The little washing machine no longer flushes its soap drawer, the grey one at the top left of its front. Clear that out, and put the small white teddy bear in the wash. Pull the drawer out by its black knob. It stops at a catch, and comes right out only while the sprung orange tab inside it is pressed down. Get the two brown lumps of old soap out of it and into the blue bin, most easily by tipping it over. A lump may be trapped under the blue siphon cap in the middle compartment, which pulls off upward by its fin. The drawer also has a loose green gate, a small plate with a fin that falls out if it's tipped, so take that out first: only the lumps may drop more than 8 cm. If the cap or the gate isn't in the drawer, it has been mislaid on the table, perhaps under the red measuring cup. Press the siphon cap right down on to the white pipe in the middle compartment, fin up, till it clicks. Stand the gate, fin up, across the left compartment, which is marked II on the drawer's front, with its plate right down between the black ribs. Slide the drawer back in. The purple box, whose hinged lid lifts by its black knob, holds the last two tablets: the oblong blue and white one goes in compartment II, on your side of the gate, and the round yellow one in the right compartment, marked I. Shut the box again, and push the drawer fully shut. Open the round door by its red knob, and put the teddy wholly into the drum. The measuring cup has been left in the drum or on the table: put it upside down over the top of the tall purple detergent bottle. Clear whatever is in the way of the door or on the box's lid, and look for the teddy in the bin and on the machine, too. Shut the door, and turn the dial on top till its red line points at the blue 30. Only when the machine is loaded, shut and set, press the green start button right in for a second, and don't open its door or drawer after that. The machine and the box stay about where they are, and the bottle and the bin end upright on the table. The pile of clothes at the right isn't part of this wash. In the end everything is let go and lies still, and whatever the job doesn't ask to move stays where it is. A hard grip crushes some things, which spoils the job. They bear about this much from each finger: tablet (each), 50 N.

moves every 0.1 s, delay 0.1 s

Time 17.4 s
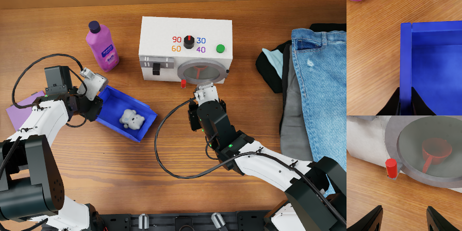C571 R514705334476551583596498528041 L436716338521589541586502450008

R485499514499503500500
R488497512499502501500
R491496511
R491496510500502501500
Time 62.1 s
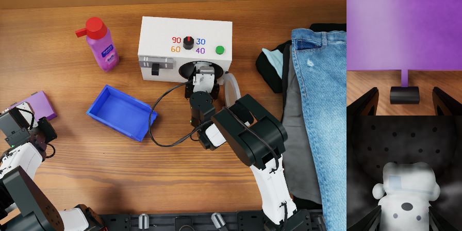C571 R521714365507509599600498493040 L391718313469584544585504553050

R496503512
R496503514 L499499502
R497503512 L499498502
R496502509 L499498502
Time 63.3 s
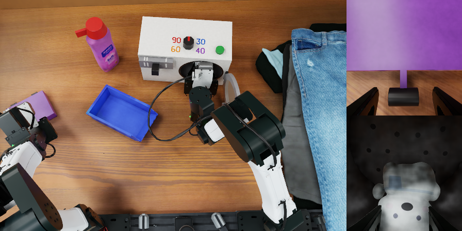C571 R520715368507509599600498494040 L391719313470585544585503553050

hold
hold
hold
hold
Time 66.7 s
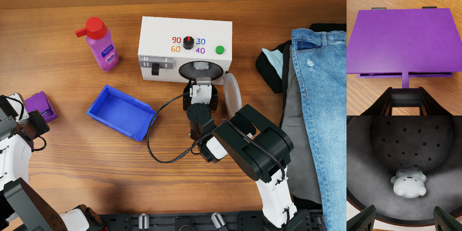C571 R519712350504516599600492497053 L390705315471586542585503552024

R505474453492499505500 L488469518503499502500
R505470453492498507500 L488473519
R506472453491498508500 L488479519
R507475454491497508500 L489484519
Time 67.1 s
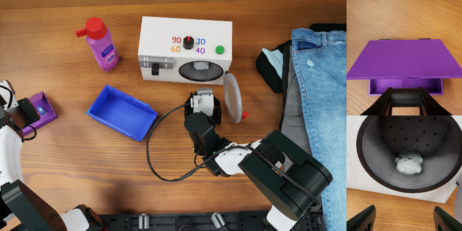C571 R520706333501533594599489503053 L386695322470584544585503552024

R509478454490495508495 L487486521
R512482454489493507495 L486486523
R511486460490493507500 L487488522
R512489461489491507500 L487491523
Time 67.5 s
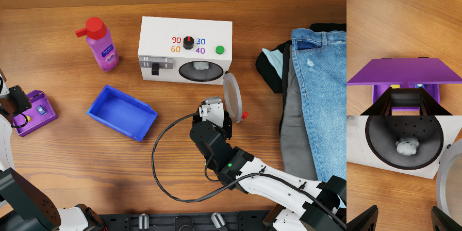C571 R525699320494547588599491511049 L381691329470585544585503552024

R516494460487489505500 L485492525
R514496465490490505500 L487493523
R519498470491489504494 L485496526
R528504470490487501494 L482497530
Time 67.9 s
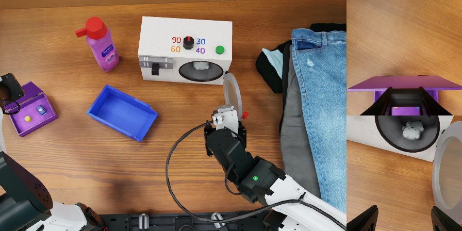C571 R529695310486556581598495520046 L377689335470585544585503552024

R535507476492484500500 L480501535
R533507482496481501500 L479505535
R530515487497478500500 L481510534
R525519489497476499500 L482515532
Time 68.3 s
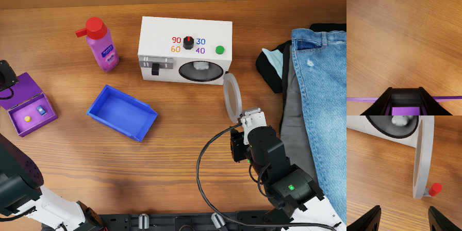C571 R548694307479561577596498527044 L370692347470585544585503552024

R514523497500475500495 L486514525
R504524502503475502495 L489513519
R496524501502478502500 L493509513
R494523499501482503500 L496505509
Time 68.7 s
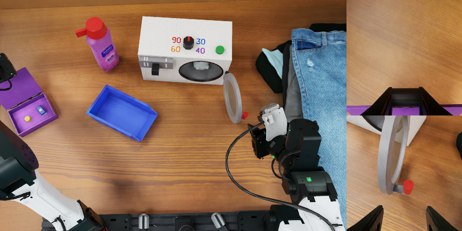C571 R555699311469560573591498540040 L367696352470585544585503552024

R494519500502486503500 L497503506
R496517500503490503500 L498502505
R496517498502492503500 L498502505
R496516496500494503500 L498502505
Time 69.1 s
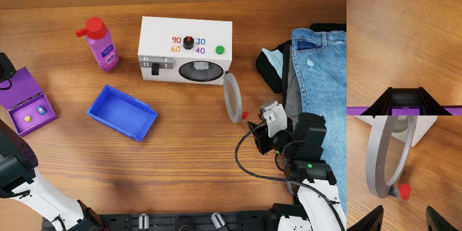C571 R556702315461557572587498549040 L367696352470585544585503552024

R496514495499495502500 L498502505
R496513495500496502500 L498501504
R498512496501496502500 L499500503
R499513496500497502500 L500500502
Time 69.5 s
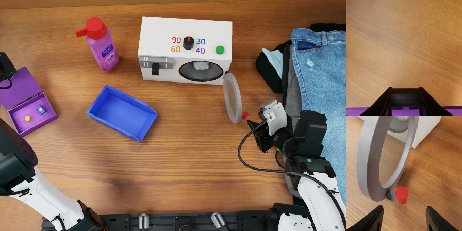C571 R556704317458555572586498552040 L366697353470585543585503553024

R498514494499497502500
R496512492499497502500
R496509491499498502500
R496508490
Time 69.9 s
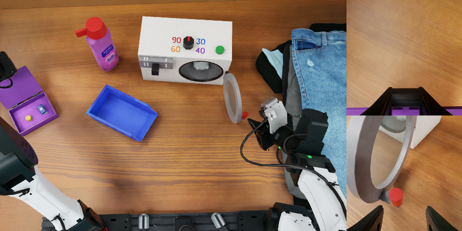C571 R557705318456555571585498553040 L367697353470585543585503553024

R496508491
R496508491
R496508490
R497506492
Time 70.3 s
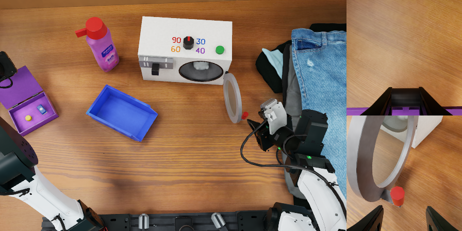C571 R556707317456556570584499554040 L367697353470585543585503553024

R498501496
R499499499
hold
hold
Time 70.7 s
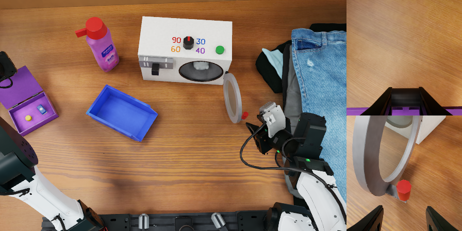C571 R556707316455555570584500554040 L367697353470585543585503553024

hold
R495503503 L500500500500500500517
R491507507 L500500500500500500517
R490513508 L500500499500500500510
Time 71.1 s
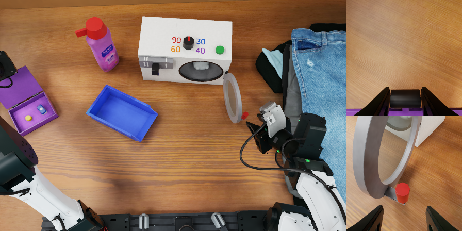C571 R554706318454552572583497555040 L366696354469584544585503553039

R492518507495502500500 L500502498
R496516505495502500500 L500502498
R498513505496502500500 L500502498
R498511505497502500500 L500502498
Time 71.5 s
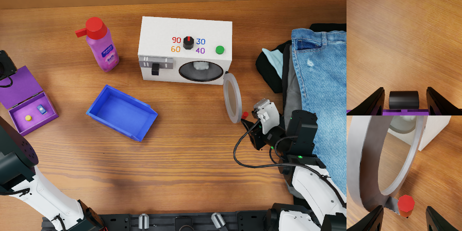C571 R553710320454553572583498555040 L366696354469584544585503553039

R497510505497502500500 L500502498
R498511505496502500500 L500502498
R498511506496502499500 L500502498
R498510507497502499500 L500502498
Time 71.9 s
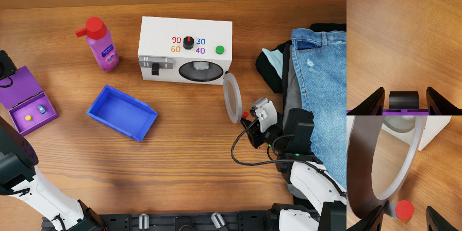C571 R552712321454554571584499555040 L366696354469584544585503553039

R499505507 L500502498
R500503505 L500502498
R500501504 L500502498
R500501504 L501502498
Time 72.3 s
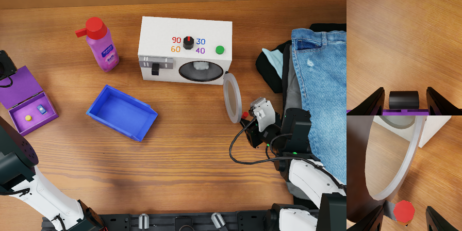C571 R552713322454554571584499554040 L366696354469584544585503553039

R499501504 L501502499
R499501504 L501502499
R500501504
R500499505
R500497505
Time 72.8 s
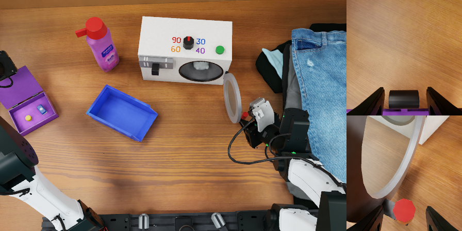C571 R551714321456556570584500554039 L367697354470585544585503553039

R500495505
R500496504
R500498502
hold
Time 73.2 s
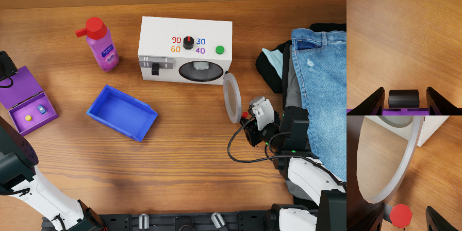C571 R551713323456555571585499553039 L367697354470585544585503553039

hold
hold
R500500500500499500470
R500500500500499500470
R500500500500500500487
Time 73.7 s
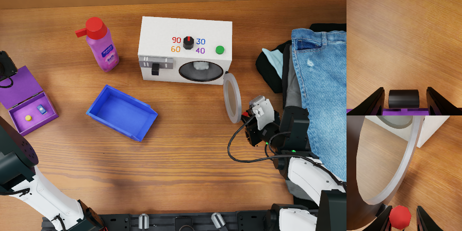C571 R551713323456555571584499553016 L367697354470585544585503553039

R500500500500500500494
R500500500500500500494
R500500500500500500494
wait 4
R493500497
R486500494500501500490
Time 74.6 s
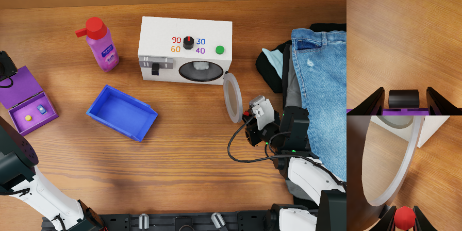C571 R551713323456555571584499554016 L367697354470585544585503553039

R473500490500504500490
R465500488500507501504
R479500492500509500500
R483500495500511500490
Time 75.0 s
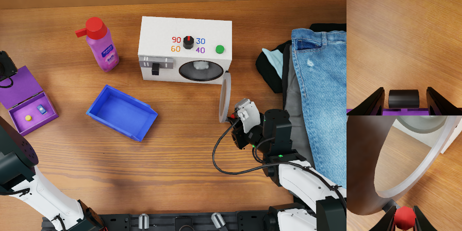C571 R539713320457556571585499553016 L367697354470585544585503553039

R476500496500511500490
R481500496501509500490
R479500502501509501490
R473500507501509500490
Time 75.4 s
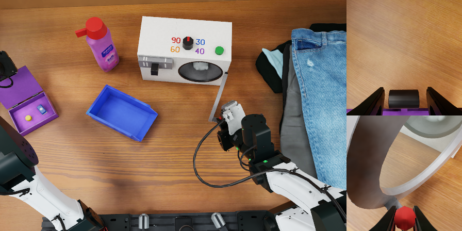C571 R530713320462555574589499546016 L367697354470585544585503553039

R478500506500506500490
R479500510500508500504
R474499514501508500500
R479499512501506500490
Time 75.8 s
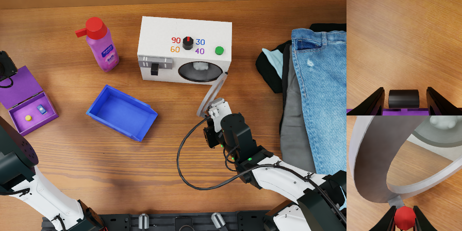C571 R521713323466555576591499542016 L367697354470585544585503553039

R481499515501507499490
R477500520501507499504
R481499517501506499500
R483499520500507499490
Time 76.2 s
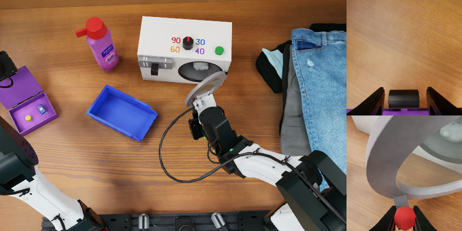C571 R513713329470555578593499537016 L367697354470585544585503553039

R482500524500507499490
R486499520501505499504
R490500520501505499500
R492500520501505499490
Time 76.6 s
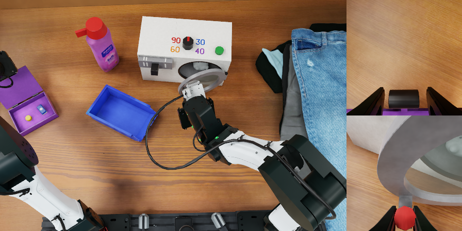C571 R508713337474555579595499531016 L367697354470585544585503553039

R491500523501505499490
R495500515500504499490
R497500513500503499504
R498500512
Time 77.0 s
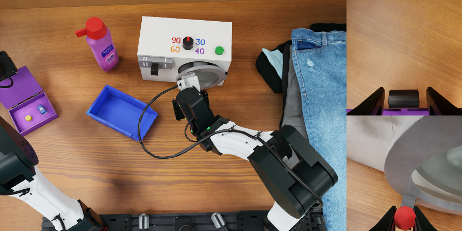C571 R505713342478555580596499527016 L367697354470585544585503553039

R498500513500502499490
R499500511
R500500510500501499504
R500500507
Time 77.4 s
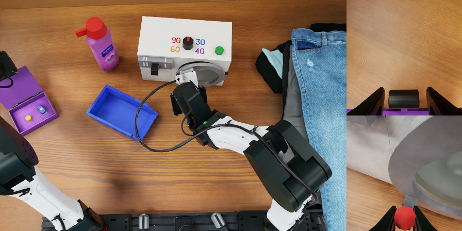C571 R504713346479555581597499526016 L367697354470585544585503553039

R500500507500501499490
R500500508
R500500509500501499504
R500500506
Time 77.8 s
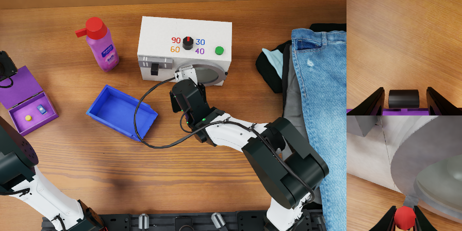C571 R504713348480555581597499525016 L367697354470585544585503553039

R500500503500500499490
R500500503
R500500503500500499504
R500500503
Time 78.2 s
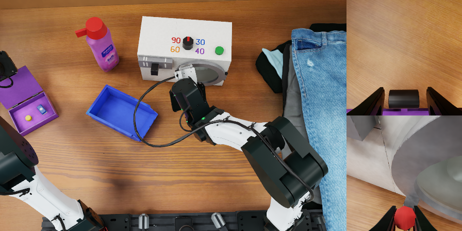C571 R504713348480555581597499524016 L367697354470585544585503553039

R499500503500500499490
R499500503
R500500503501500499504
R500500503
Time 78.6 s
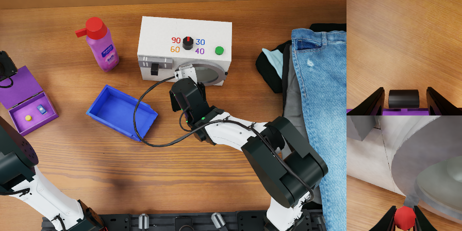C571 R504713348480555581597499524016 L367697354470585544585503553039

R500500503501500499490
R500501503
R500501503500500499504
R500501503
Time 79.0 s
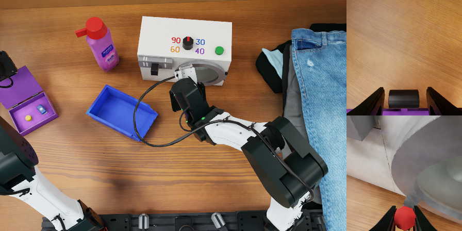C571 R504713348480555581597499524016 L367697354470585544585503553039

R500500503501500499519
R500500503501500499519
R501501502500500499511
R502502500
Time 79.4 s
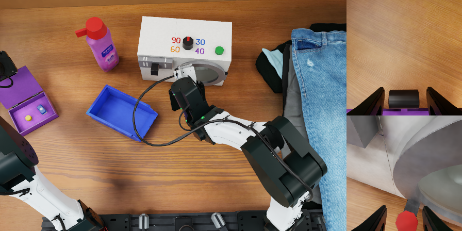C571 R504713349480555581597499525033 L367697354470585544585503553039

R502502500
R502502500
R502502500
R502501500
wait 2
R502497495 L502494497
R503494490 L504489493
R503485482502501500500 L513479488499502500500
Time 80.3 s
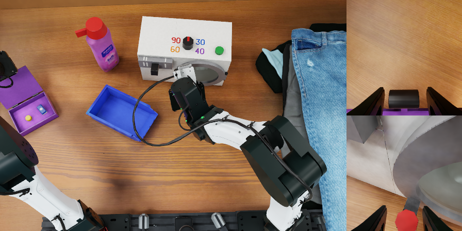C571 R504714348481556580597498525033 L367697353470585543585503553039

R502476474505502501500 L522468484499503500500
R503477477505503501500 L517464490502503502500
R498479481507505502505 L525464496503506503496
R498483482509507501505 L534473496501508502500
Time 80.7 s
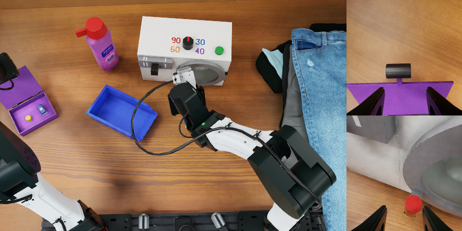C571 R503708344481552583597497524036 L372690349471586543586503551038

R496483480510508501500 L542479494499510501500
R494480482512509502500 L544478496499511501495
R495477486514510503500 L544477496500511501495
R496479487514511502500 L544478497500511501500
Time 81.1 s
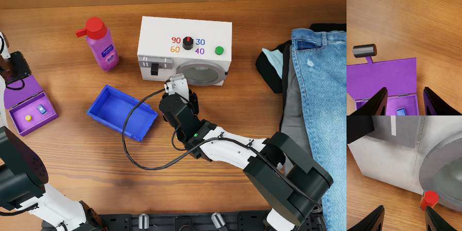C571 R497704340484542589598495520038 L386687349477587543591504542032

R501487488510510501500 L533482497500509501500
R501491489510510500508 L533483497500509501495
R498491490511510501508 L536483496499509500495
R495493488512510500500 L544482495499511500500
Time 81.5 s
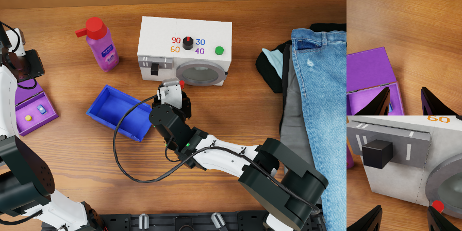C571 R492698338489528595599496512045 L399684348482589542595504531028

R498496490509509499500 L534481497501509501500
R498495495509509499505 L533481497501509501495
R495492500511510500505 L536483495499509500495
R490490501513510500500 L543482495499511500500
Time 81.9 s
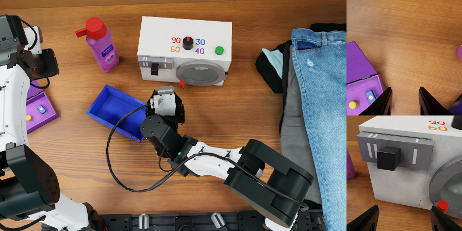C571 R490696338495519598600497505050 L409682348486590541597504522023

R493493499510508498500 L533481498501508500500
R496496502509508497500 L532476499503508501495
R496496507509508498500 L535475499502509500495
R493498509510508497500 L541472500502510500500
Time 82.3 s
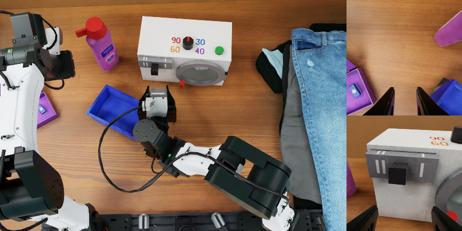C571 R486694340502506600600499498050 L422681347492592538599504511019

R495500505507506496500 L531472502504508500500
R498502503504505495505 L528473502505506500495
R499500501503503497505 L526474501504506500495
R497498501503503498500 L527474501503506500500
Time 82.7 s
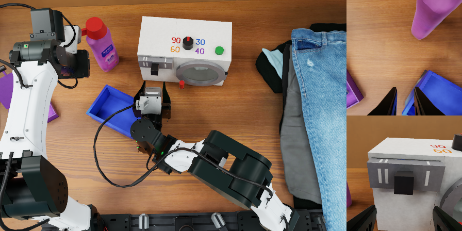C571 R484694343506499600600498494054 L432678347496593537600504501015

R498500501502502498500 L524475502504505500500
R498501500502502499500 L519478502504503499500
R499501499 L514482501503502499500
L511482502503501499500
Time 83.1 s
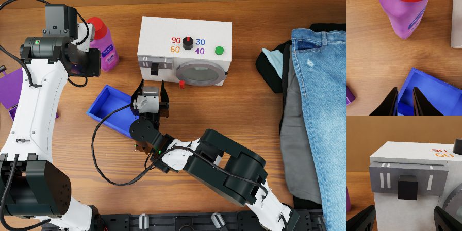C571 R483694344508497600600497492054 L439676347498593537600504496015

L511483502503501499500
L511484502503501499500
L511485502503502499500
L511486502502502499500
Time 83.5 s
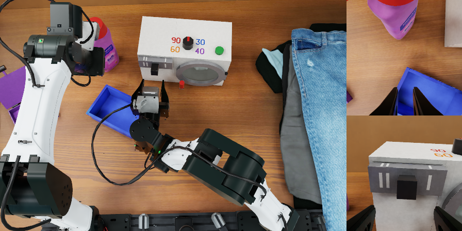C571 R484694344509496600600497491054 L442674347499593538600504494015

R499500499 L509486502
L507488502
L504490502
L503491502
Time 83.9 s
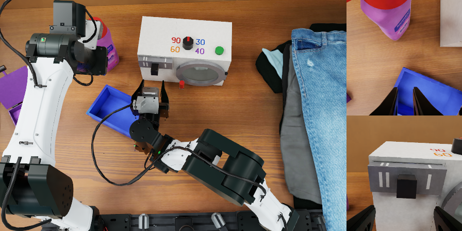C571 R484694344509496600600497491054 L443673347500593538600504492015

L503491502
L503491502
L502493502
L501496501
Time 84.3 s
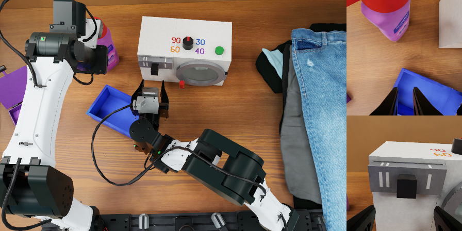C571 R484694344509496600600497491054 L444671347500592539600503492015

L501498500
hold
hold
hold
